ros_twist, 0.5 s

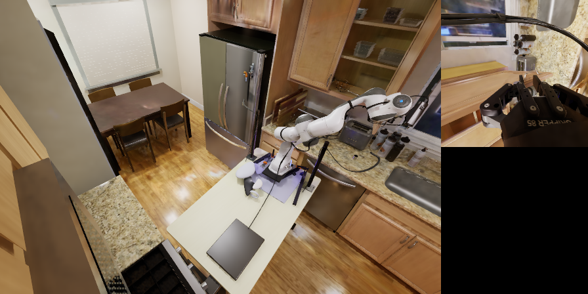R 134 -559 698, 81 -9 -58, -57 9 -82, 28. Camera -1413 -451 1382, 58 49 -65, 65 -76 0

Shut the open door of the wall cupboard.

twist: {linear: {x: 0.167, y: 0.015, z: 0.001}, angular: {x: 0.00, y: 0.00, z: 0.15}}
gripper: {position: 0.028}
